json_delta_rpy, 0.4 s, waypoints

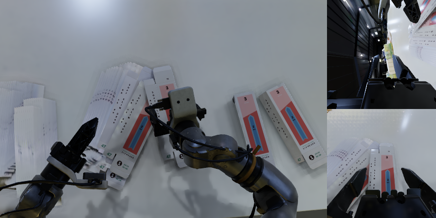R 334 -8 45, 69 26 -67, 22 -96 -14, 81. L 268 142 171, 82 -57 -3, 8 16 -98, 28. Camera 102 13 916, 25 -1 -97, -3 -100 0

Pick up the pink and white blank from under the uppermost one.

{"right": {"position": {"x": -0.7, "y": 7.1, "z": -26.8}, "rotation": {"roll": 1.9, "pitch": 0.7, "yaw": 0.9}, "grip": 1.00}, "left": {"position": {"x": 0.1, "y": -0.1, "z": -0.1}, "grip": 0.33}}
